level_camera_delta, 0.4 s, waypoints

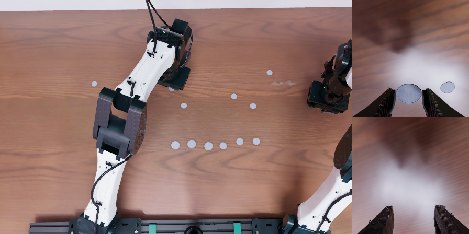R 396 851 327, 0 100 -2, 95 0 -32, 38. L -44 852 408, 1 100 1, 93 0 -37, 21. Camera 906, -4 94 33, 100 4 0

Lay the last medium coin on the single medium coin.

R500500500500500500501 L629476401506542496490
